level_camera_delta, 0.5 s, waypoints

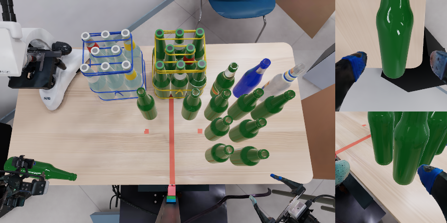R 282 721 -65, -67 26 69, 72 0 70, 92. L -492 764 -34, -14 97 18, -18 16 -97, 80. Camera 873, -2 97 25, 100 2 0

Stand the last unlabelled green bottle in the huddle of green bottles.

R500500500500500500501 L494512503499499504502
